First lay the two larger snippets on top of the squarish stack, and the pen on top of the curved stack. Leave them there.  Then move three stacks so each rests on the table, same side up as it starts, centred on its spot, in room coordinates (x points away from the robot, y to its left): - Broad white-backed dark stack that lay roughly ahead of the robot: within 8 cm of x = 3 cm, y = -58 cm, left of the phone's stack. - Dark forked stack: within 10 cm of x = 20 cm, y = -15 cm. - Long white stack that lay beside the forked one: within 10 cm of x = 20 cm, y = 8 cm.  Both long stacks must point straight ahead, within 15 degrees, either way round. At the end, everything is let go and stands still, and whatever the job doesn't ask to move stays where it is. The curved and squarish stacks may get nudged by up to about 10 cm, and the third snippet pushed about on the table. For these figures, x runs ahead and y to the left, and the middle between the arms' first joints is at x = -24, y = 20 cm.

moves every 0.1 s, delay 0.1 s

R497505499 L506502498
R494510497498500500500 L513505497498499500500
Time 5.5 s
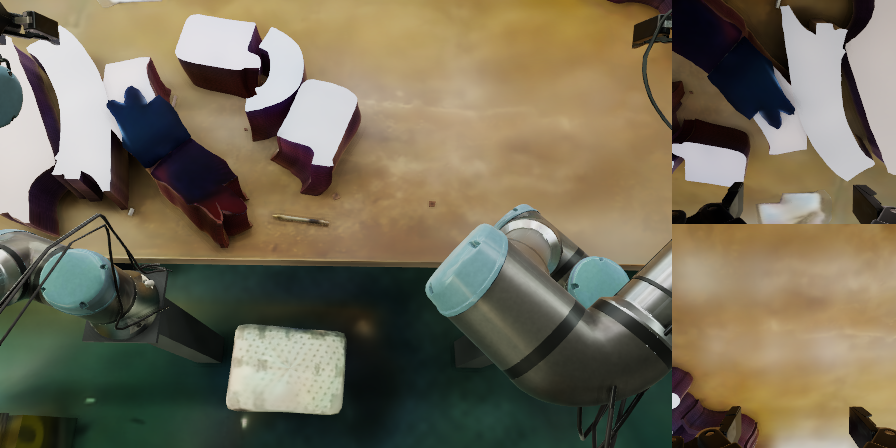C568 R631658393504588548400502505088 L365662404499588547400499501087

R485526493496500500495 L532512492496497499495
R476539489493500500495 L549518487494496499495
R465558484490500500489 L571526481491494498490
R456573480488500501489 L587532477490493498490
R450583477486499501487 L599536474488492498488
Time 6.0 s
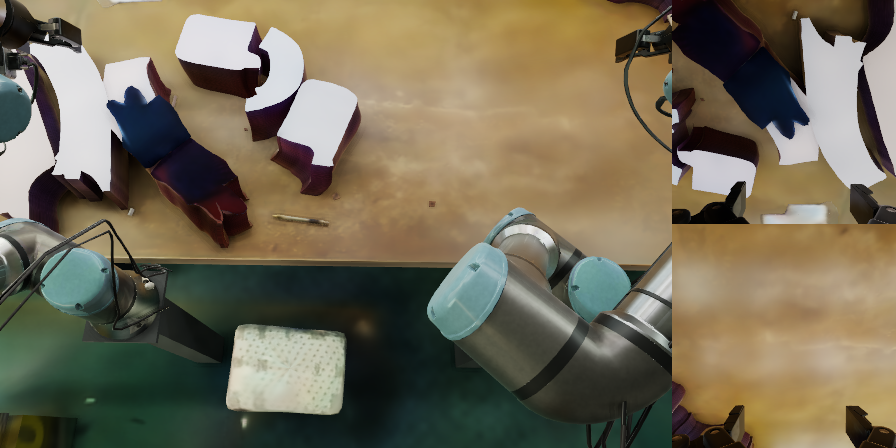C568 R625669390504591542400502505083 L378667401499591541400500497082

R446590475485499501488 L605539471488491498490
R444593474484499500487 L609540470487490498488
R443595474484499500488 L611541469487490498490
R443596473484500500488 L611541469487490498489
R443597473483500500488 L612541469487490498490
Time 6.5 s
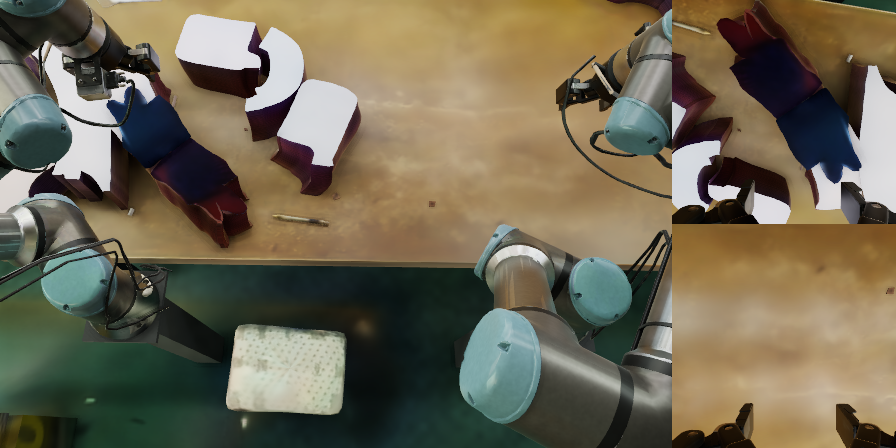C568 R610693384502596529400501504068 L407678393498595530401501488070

R442597473483500500488 L612541469487491497488
R442596472483499500488 L613541469487491497490
R445591473484499500489 L613541469487491497488
R449586474485499500489 L614541469486490497490
R456574478488500500492 L609539470487491497489
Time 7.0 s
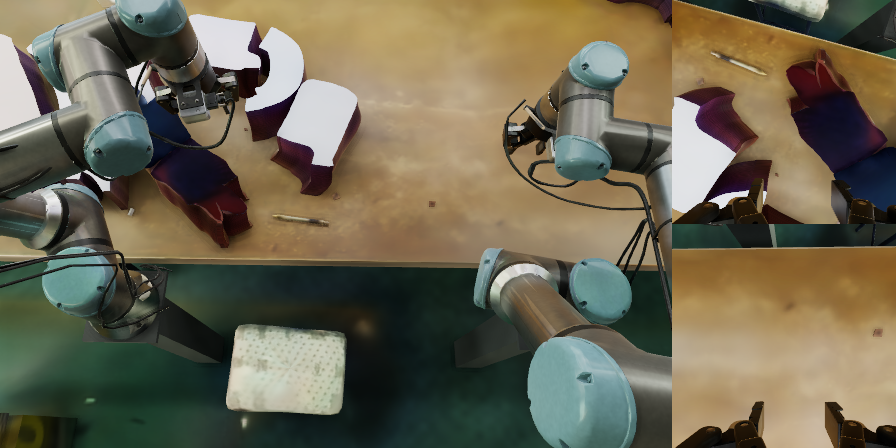C568 R592722377501599512400501504053 L440690383498599516402501478058

R462564481489500500493 L605537471487491497491
R471548485492500500495 L591533475489492498491
R479536489494500500500 L579529478491493498493
R487523492496500500500 L560522483493495499495
R492513495 L545516487495496499500
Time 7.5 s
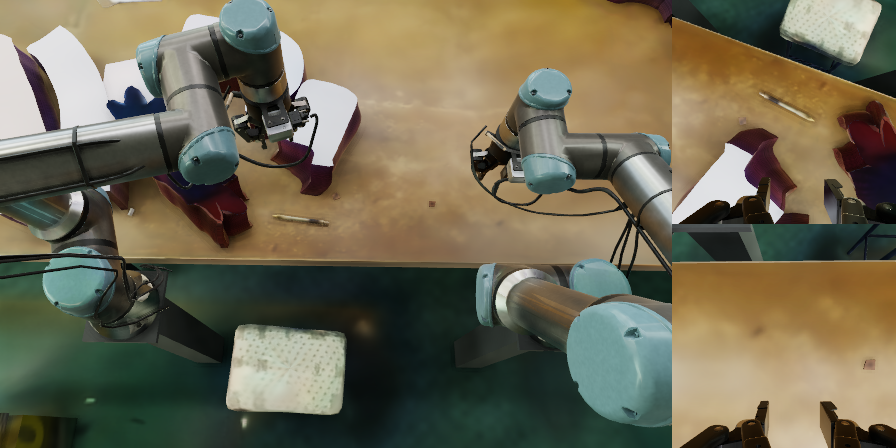C568 R581740372501600501400501503044 L471702373499600503405500469046

R496507497 L529510492497498499500
R498504498 L518506495
R499502499 L510503497
L505501499
L503500499
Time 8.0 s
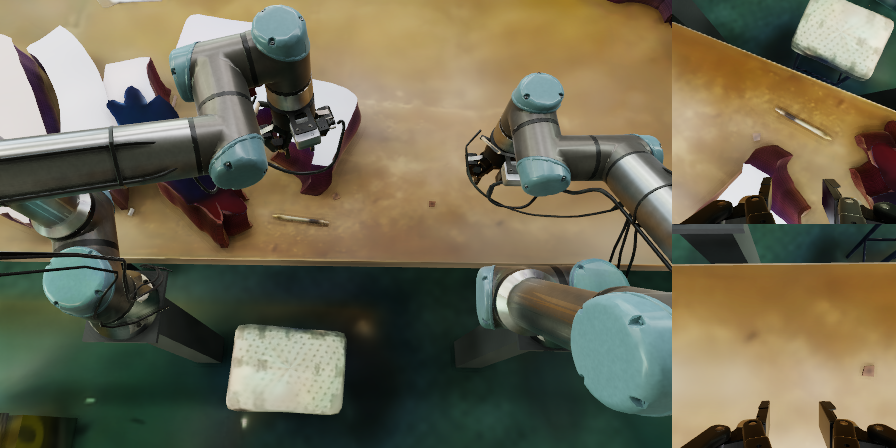C568 R580742372501600500400501504044 L478704371499600500406499467045

hold
hold
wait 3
R495501499 L502505501500499500500
R489502498500501500500 L506510501500498500500
R474506495500503500500 L515524501500495500500
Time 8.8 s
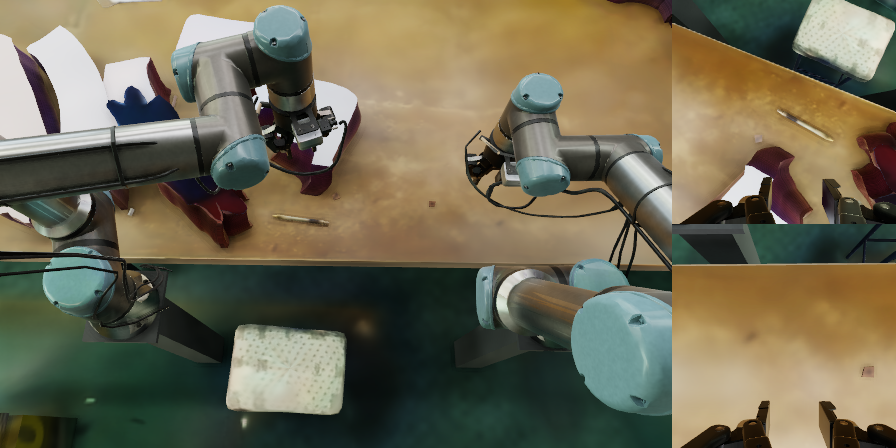C568 R580742372501600500400501504044 L479704371500600500406500467045

R460509492500504500500 L523537502500492501500
R446513490500506500500 L533554502500488501500
R436516488501506500500 L541567503500485500500
R439520489501506500500 L540574503500486500500
R444523489500505500500 L537578503500487500500
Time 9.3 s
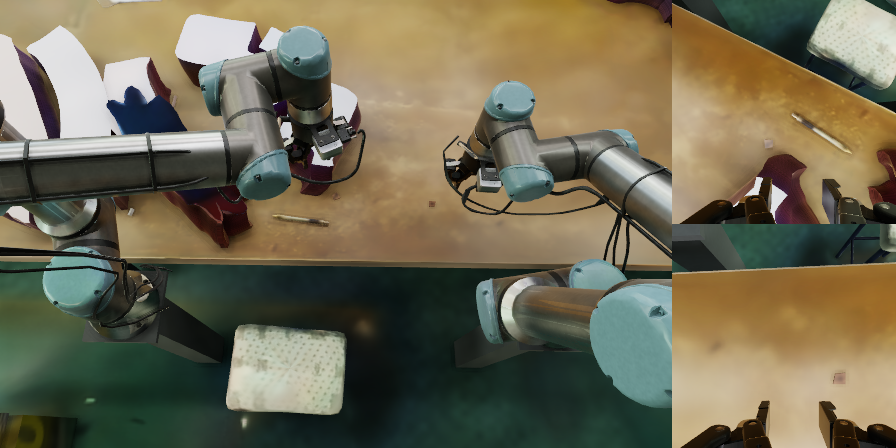C568 R567746370501600500400501508044 L487716371500600500409500459045

R458521492500504500500 L529578502500491500500
R470519494 L522578501500494500500
R482513497 L515571501500496500500
R490508499 L510565500
R495504500 L506552500
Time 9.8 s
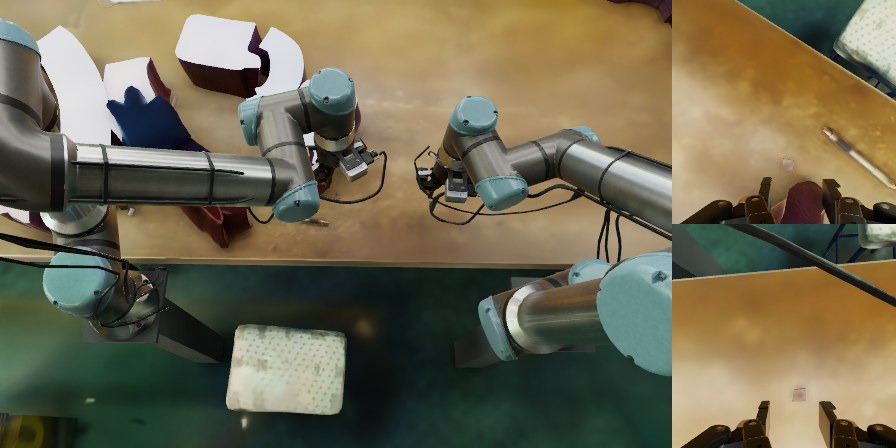C568 R555752367501600500401501512044 L496739371500600500413500450045

R497502500 L503540500
L501526500
L500516500
L499509500
L499505500
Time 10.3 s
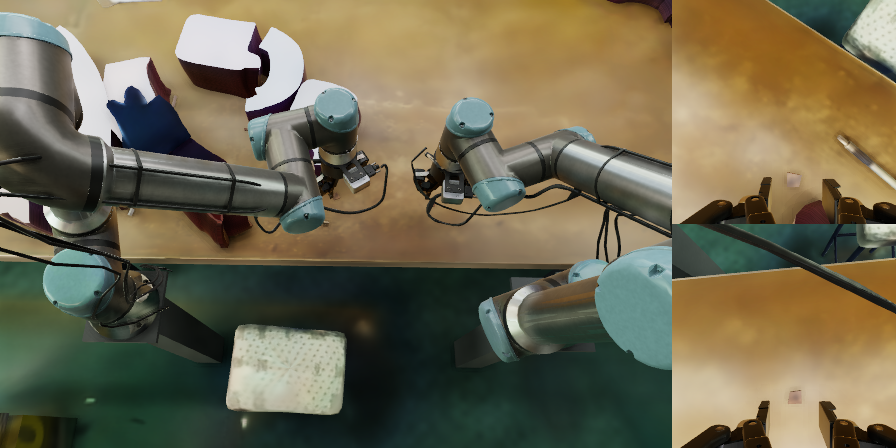C568 R554752367501600500401501512044 L497750371500600500414500449045

L499502500
hold
hold
hold
hold
R500505501500499500479 L499505500500500500480
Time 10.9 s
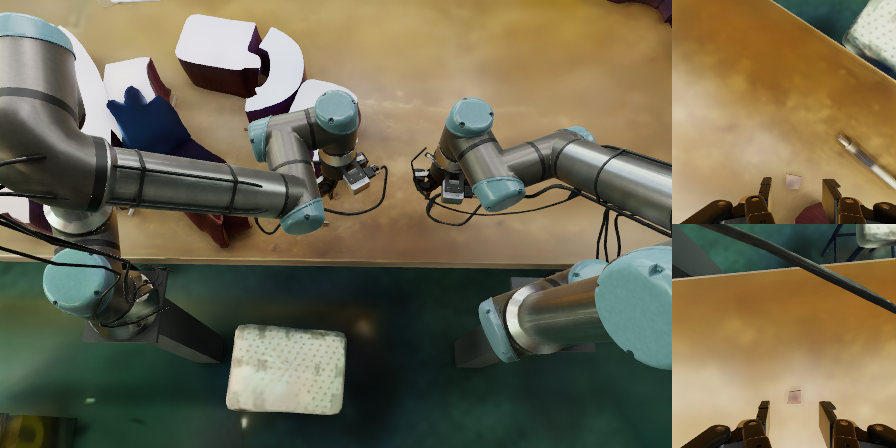C568 R554752367501600500401501512044 L497751371500600500414500449045

R500511501500498500479 L499512500500500500480
R499521502500495500479 L498524499500500500480
R499531501500494500490 L498535499
R499534502500493500493 L497537500500500500490
R499535501500493500500 L497537500
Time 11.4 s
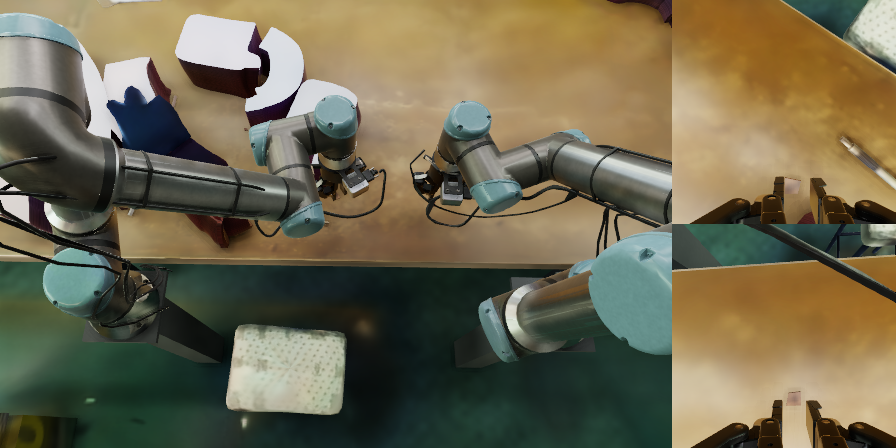C568 R554756368500600500400500509023 L496756371500600500414500449025

R499528501500495500500 L496527504
R499521500500496500500 L496519508
R500514499 L496511511
R500510499 L496506513
R500507498 L497504510
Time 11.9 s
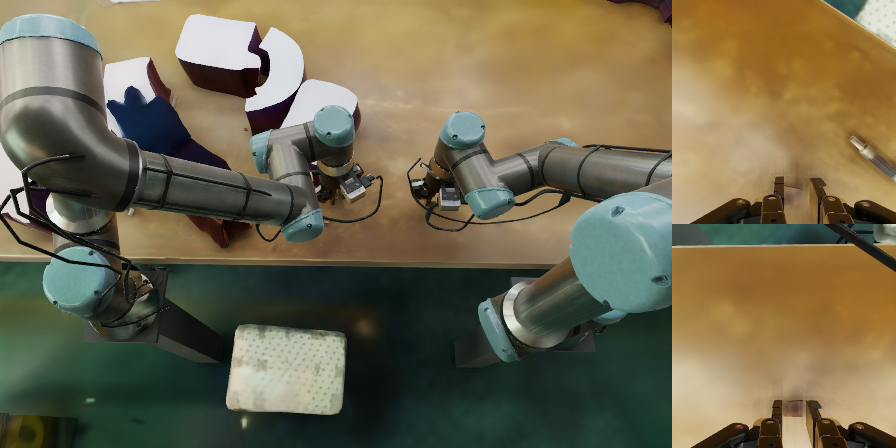C568 R554764369500600500400500504023 L495763373500600500414500449024

R500505498 L499503507
R500504498 L500503504
R500503499 L501503502
R500502499 L501503501
L501503500
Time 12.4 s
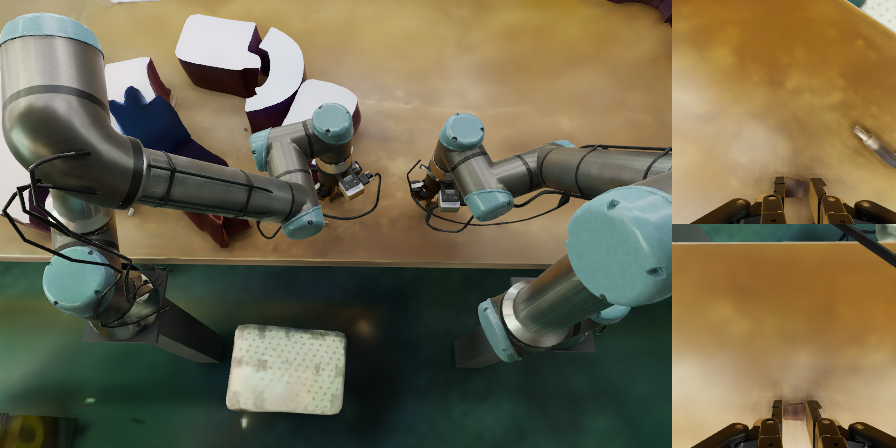C568 R554765369500600500400500503023 L495764374499600500414500449024

L501504500
L501504500
L500503500
L500502500
hold
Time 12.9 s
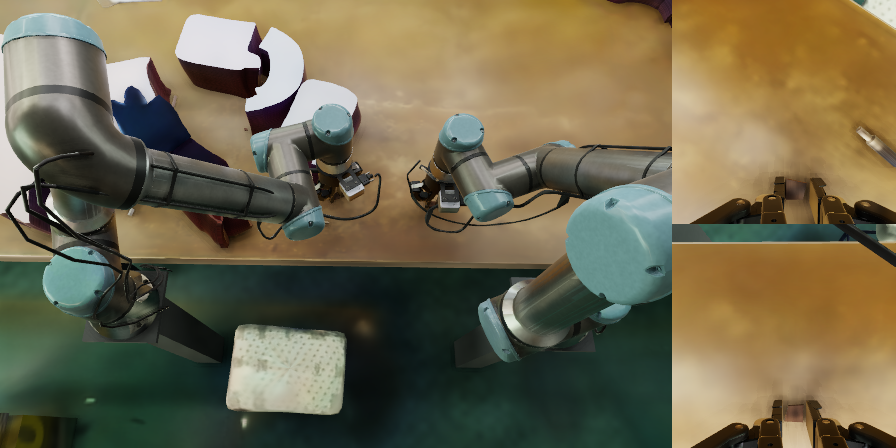C568 R554765369500600500400500503023 L495765374500600500414500449024

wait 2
L500502500
L500502500
R500500499500500500492 L500502500500500500493
R500500499500500500492 L500501500500500500493
R500500499500500500492 L500501499500500501493
hold
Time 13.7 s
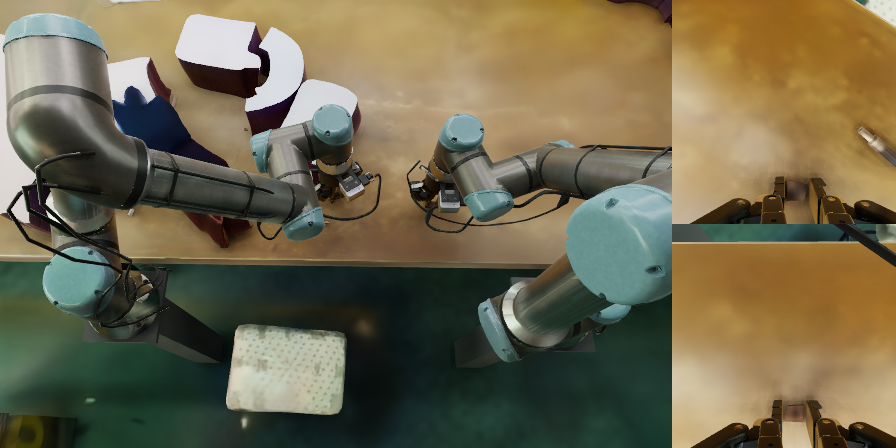C568 R554765369500600500400500503019 L495765374500600500414500449022

R500500500 L500500500500500500500
R500500500
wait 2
R500494500 L501497496
R500489500 L501494491
R500472500 L501481490
R500456502 L501467491
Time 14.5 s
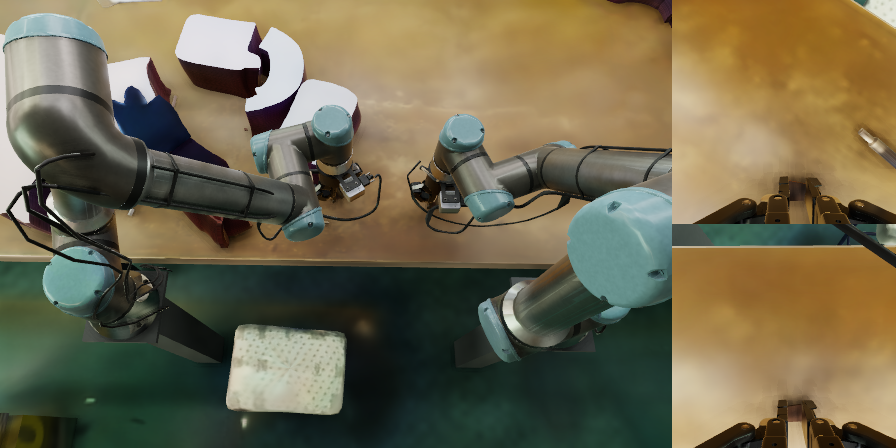C568 R554765368501600500400501503015 L495765374500600500414500449017

R500441502 L502447493
R500430501 L502431494
R500431501 L502427495
R500436501 L501428496
R500449501 L501441497
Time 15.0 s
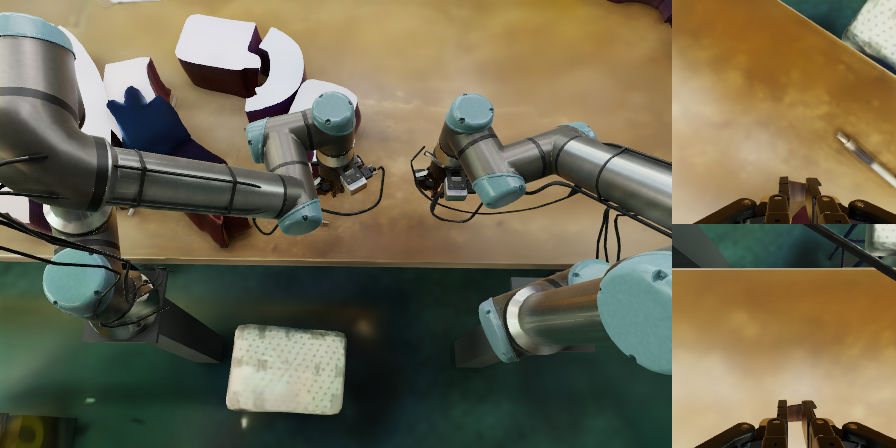C568 R554748368501600500400501503015 L496750372500600500414500449017

R500461501 L501454497
R500474501 L500469498
R500484501 L500481499
R500490501 L500489499
R500494501 L500493499
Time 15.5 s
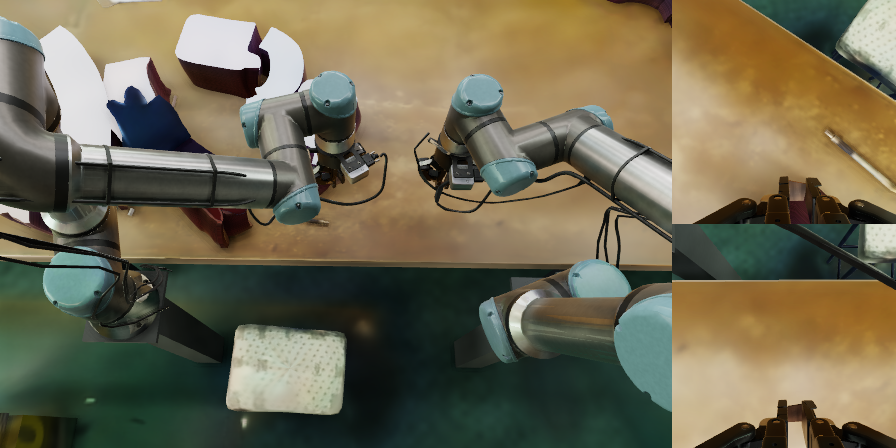C568 R554738368501600500400501503015 L496738371500600500414500449017

R500497501 L501496499
L501497499
L501497500
hold
hold
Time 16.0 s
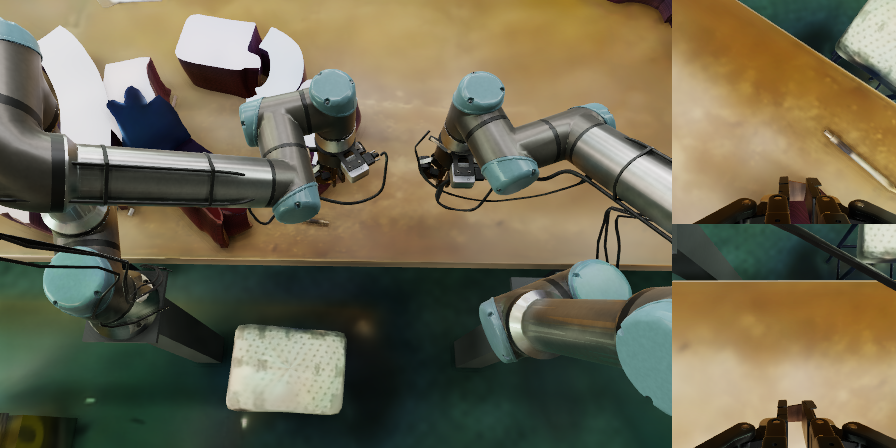C568 R554736368500600500400500503015 L496737371500600500414500449017

hold
hold
hold
hold
hold
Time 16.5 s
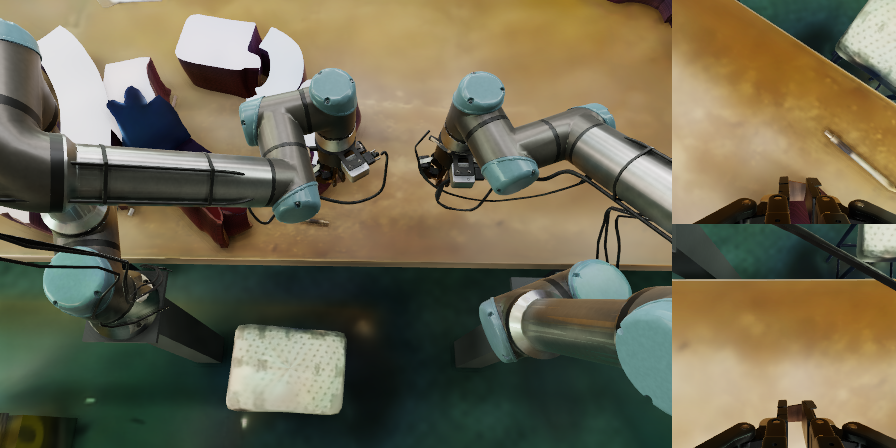C568 R554736369500600500400500503015 L496736371500600500414500449017

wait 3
L497495503
L495489505
L485478517
L476469529
L461471548
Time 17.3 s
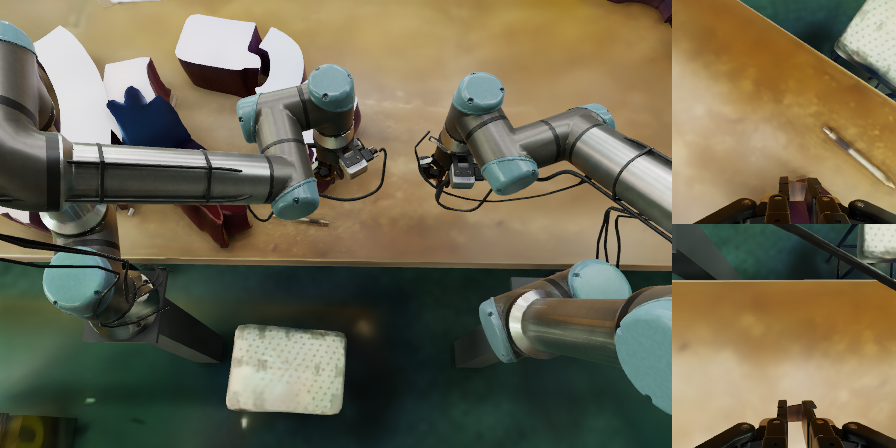C568 R554737368500600500400500503015 L494733373500600500414500449017

L449477564
L439485576
L432492583
L429496587
L427498589500501500500
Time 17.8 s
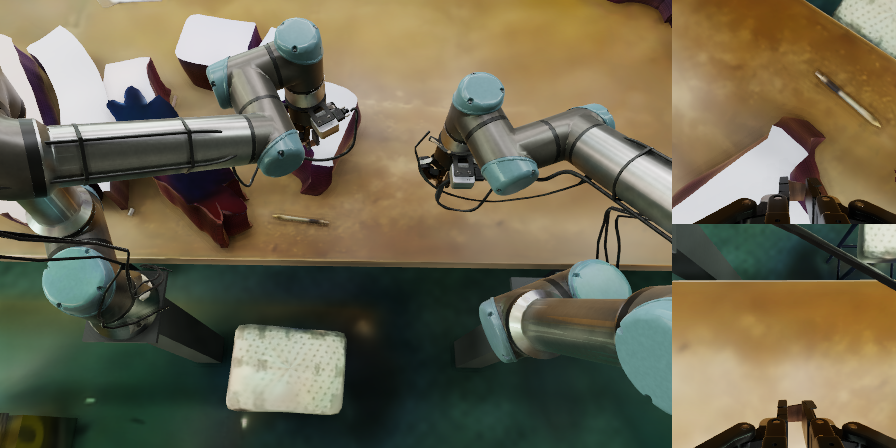C568 R554737368500600500400500503015 L478728395500600500414500449017

L426500590
L426502590
L426502590
L426502590
L425502590
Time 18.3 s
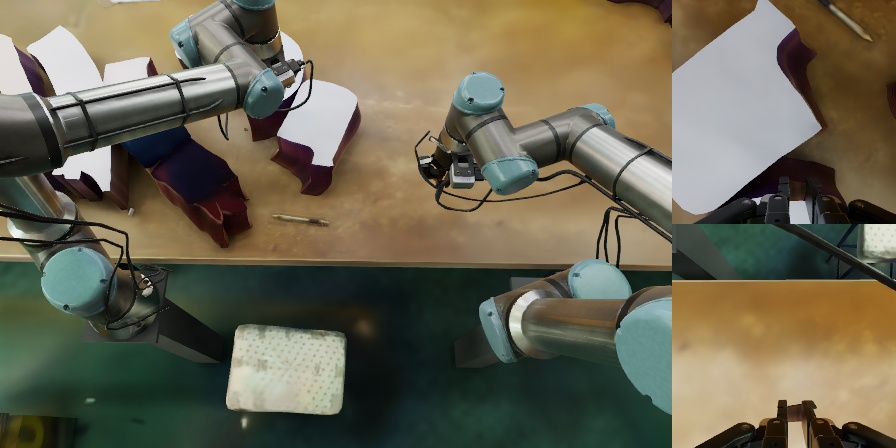C568 R554737368500600500400500503015 L458728423500600500413500450017

L425502590
L425503590499501501500
L425503590
L427503588
L428504587
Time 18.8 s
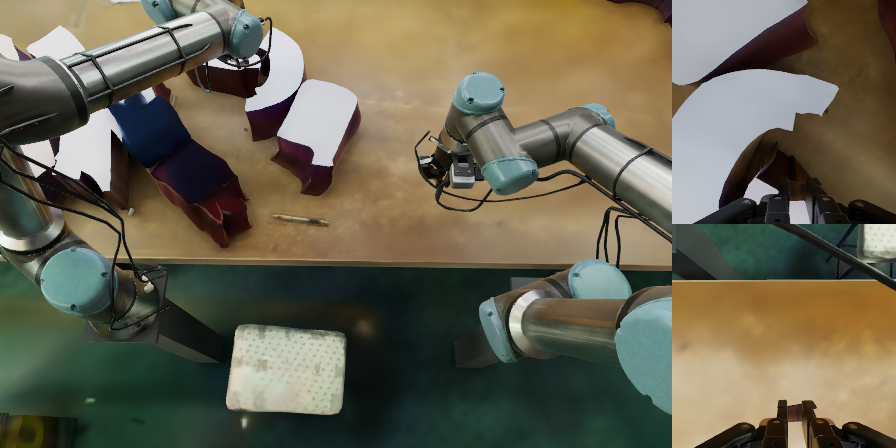C568 R554737368500600500400500503015 L439728448500600500413500451017

L436509577
L443514569
L454521555
L462526544
L474525530
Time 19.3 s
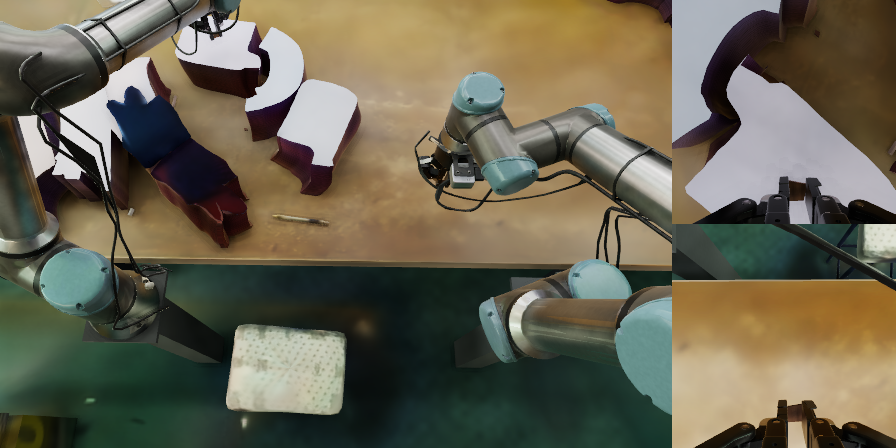C568 R554737368500600500400500503015 L421732471500600499413499451017

L483523520
L490516512
L495510507
L498506504
L499503502
